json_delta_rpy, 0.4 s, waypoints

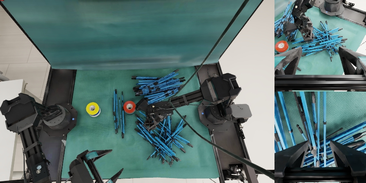R -49 -114 52, -6 -26 -96, 65 -74 16, 36. L -258 96 365, 49 -76 -43, -84 -54 1, 70. Camera -287 19 980, 43 -2 -90, -4 -100 0

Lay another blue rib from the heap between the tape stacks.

{"right": {"position": {"x": 0.0, "y": 0.3, "z": 2.4}, "rotation": {"roll": 0.1, "pitch": 0.0, "yaw": 0.0}, "grip": 0.00}, "left": {"rotation": {"roll": 0.1, "pitch": 0.0, "yaw": 0.1}, "grip": 1.00}}
